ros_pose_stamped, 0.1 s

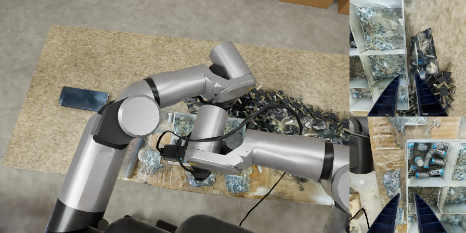R 287 18 73, 1 -3 -100, 97 22 0, 27. L 464 25 71, 0 2 -100, 97 24 1, 27. Camera 129 62 845, 34 10 -94, 33 -94 2
right_pose: {position: {x: 0.2866, y: 0.0177, z: 0.0728}, orientation: {x: 0.623, y: 0.782, z: -0.010, w: 0.014}}
right_gripper: {position: 0.0271}
left_pose: {position: {x: 0.4644, y: 0.0254, z: 0.0710}, orientation: {x: -0.618, y: -0.786, z: -0.008, w: 0.003}}
left_gripper: {position: 0.0269}

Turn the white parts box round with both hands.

right_pose: {position: {x: 0.2862, y: 0.0168, z: 0.0836}, orientation: {x: 0.622, y: 0.783, z: -0.012, w: 0.015}}
right_gripper: {position: 0.0275}
left_pose: {position: {x: 0.4630, y: 0.0254, z: 0.0821}, orientation: {x: -0.618, y: -0.787, z: -0.002, w: -0.001}}
left_gripper: {position: 0.0275}
